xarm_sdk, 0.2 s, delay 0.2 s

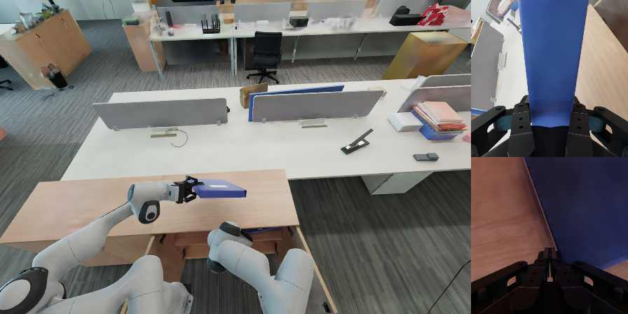R 429 -83 51, 40 -15 -91, -20 -98 7, 1. L 453 109 690, 34 -76 -56, -76 14 -64, 35. Camera -45 -65 1558, 62 -2 -78, -5 -100 -2
right.set_servo_cartesian([429.2, -82.9, 51.1, 175.6, -24.8, -9.9])
right.set_gripper_position(12)
left.set_servo_cartesian([452.9, 109.1, 689.7, -131.2, -31.6, -131.3])
left.set_gripper_position(351)

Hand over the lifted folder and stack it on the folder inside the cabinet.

right.set_servo_cartesian([363.6, -52.0, 99.5, 173.4, -23.8, 1.7])
right.set_gripper_position(5)
left.set_servo_cartesian([452.9, 109.0, 689.8, -131.1, -31.7, -131.3])
left.set_gripper_position(0)
